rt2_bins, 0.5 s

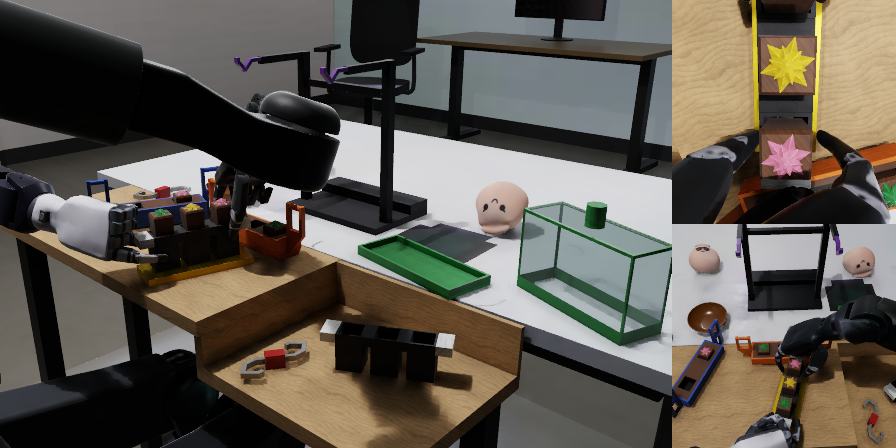R 427 -2 53, -19 4 -98, 25 97 -1, 44, tips -4 91 170, -5 151 186, -15 93 120, -33 96 122, -55 97 119. L 323 29 41, 90 -24 -36, -26 -96 -2, 44, tips -1 106 160, -1 172 167, 8 104 106, 27 105 107, 46 109 110. Camera -155 -801 418, 67 66 -34, 70 -72 -1

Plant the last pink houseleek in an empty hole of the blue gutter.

0 128 126 130 128 128 128 109 128 128 128 128 128 128 128 128 128 128 128 128 128 128 128 128 129 131 129 127 129 114 128 128 128 128 128 128 128 128 128 128 128 128 128 128 128
